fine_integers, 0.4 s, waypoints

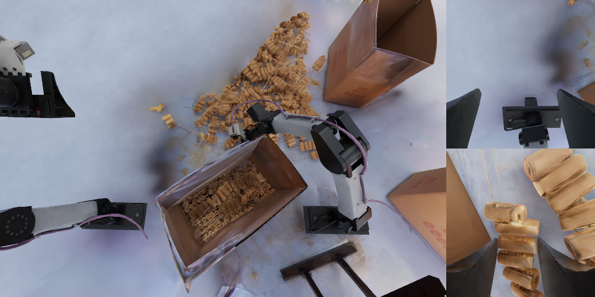R 289 -88 26, -28 58 -77, 96 13 -25, 45. L 272 457 413, 46 -2 -89, -3 -100 0, 87. Camera 53 6 830, 28 1 -96, 2 -100 -1
28893,-8760,2575,-17065,-17876,-3172,4466,27157,45735,41253,30436,-392,7357,8688

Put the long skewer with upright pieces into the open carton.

28636,-9505,4139,-18257,-16429,-3379,3861,27159,45729,41253,30428,-392,7356,8700
